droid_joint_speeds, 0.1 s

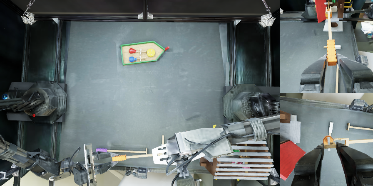R joints 14 5 -1 24 84 -86, -178 -110 236, -40 -7 -91, -16 99 0, 20. L joints -58 7 41 -82 -65 44, -211 103 176, 15 -96 -23, -99 -15 -1, 16. Camera -6 -1 870, 7 2 -100, 2 -100 -2

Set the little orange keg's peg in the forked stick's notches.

[0.00, 0.05, -0.08, 0.00, 0.03, 0.02, 1.00, 0.00, 0.00, 0.00, 0.00, 0.00, 0.00, 1.00]
